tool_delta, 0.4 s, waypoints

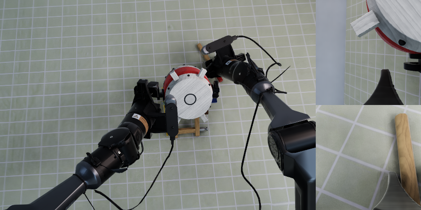R 162 1061 565, -29 77 57, 90 2 44, 31. L -8 879 377, 28 59 75, 6 77 -63, 51. Camera 1074, 0 93 37, 100 0 0

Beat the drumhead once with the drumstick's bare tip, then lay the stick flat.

R501496500501500498499 L500500500500500500501
